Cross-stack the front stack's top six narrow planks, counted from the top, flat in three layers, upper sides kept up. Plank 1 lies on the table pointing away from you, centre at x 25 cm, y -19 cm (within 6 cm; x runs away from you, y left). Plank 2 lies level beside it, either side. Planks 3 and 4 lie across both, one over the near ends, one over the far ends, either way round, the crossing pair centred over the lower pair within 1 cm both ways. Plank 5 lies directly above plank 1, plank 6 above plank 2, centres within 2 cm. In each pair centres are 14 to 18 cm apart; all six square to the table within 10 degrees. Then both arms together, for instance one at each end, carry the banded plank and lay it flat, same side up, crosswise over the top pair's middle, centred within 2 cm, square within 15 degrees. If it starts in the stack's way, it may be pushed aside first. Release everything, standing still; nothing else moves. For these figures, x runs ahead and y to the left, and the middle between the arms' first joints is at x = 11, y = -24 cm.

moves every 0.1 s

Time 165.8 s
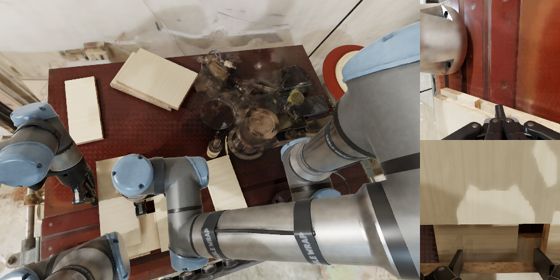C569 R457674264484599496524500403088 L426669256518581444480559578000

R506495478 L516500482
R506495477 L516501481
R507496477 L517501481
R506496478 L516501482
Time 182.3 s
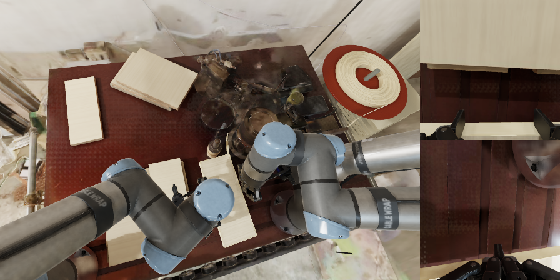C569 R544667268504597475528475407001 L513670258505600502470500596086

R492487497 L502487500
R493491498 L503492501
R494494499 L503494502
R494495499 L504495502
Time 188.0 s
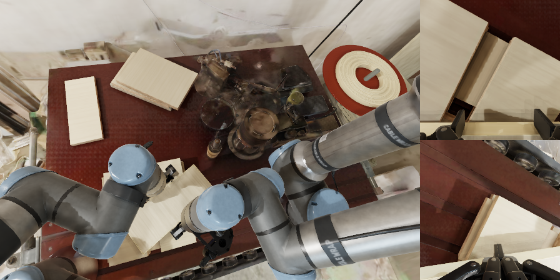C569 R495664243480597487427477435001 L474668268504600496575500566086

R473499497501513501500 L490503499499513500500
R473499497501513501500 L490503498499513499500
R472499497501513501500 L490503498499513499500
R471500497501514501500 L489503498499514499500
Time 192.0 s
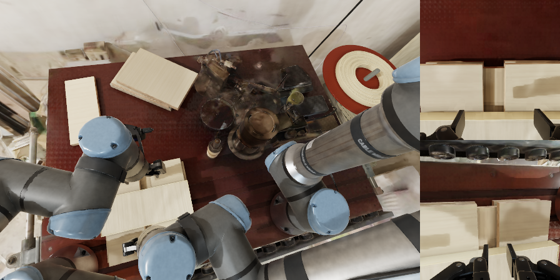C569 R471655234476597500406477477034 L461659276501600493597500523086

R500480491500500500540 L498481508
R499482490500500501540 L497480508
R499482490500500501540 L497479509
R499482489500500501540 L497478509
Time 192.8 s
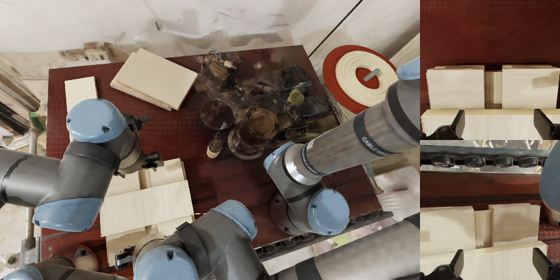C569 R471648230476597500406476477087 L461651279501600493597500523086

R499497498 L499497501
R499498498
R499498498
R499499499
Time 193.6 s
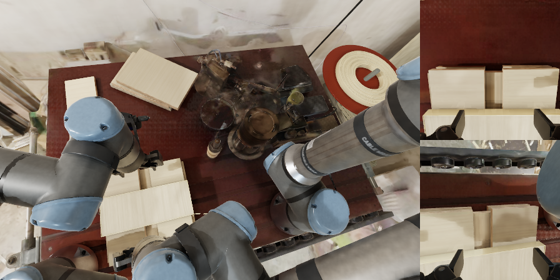C569 R471648230476597500406476477087 L460650279501600493597500523086

hold
hold
hold
hold
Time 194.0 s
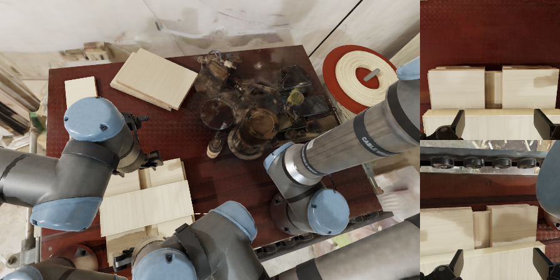C569 R471648230476597500406476477087 L460650279501600493597500523086

hold
hold
hold
hold
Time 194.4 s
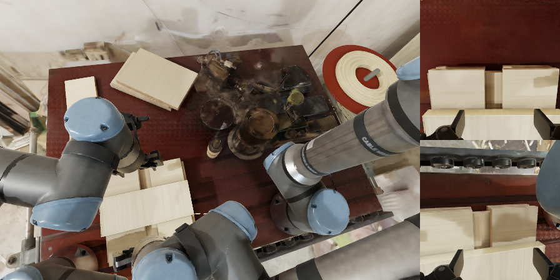C569 R471648230476597500406476477087 L460650279501600493597500523086

done
